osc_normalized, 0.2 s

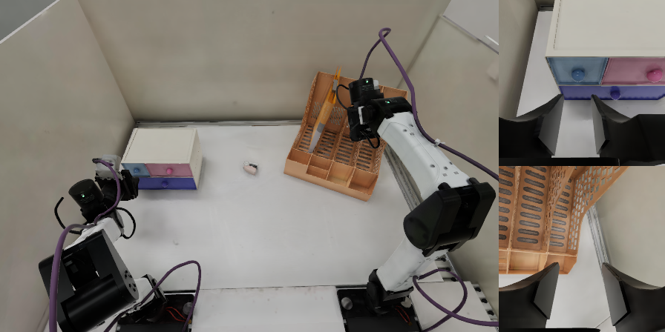R 416 -344 263, 58 -53 -61, -26 -84 48, 54. L 355 428 141, 97 -3 -22, -4 -100 0, 38. Camera -124 53 795, 62 -2 -78, -3 -100 0

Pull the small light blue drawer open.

[0.000, 0.000, 0.000, 0.000, 0.000, 0.000, -0.18, 0.106, -0.006, -0.041, -0.031, 0.046, 0.005, 0.19]
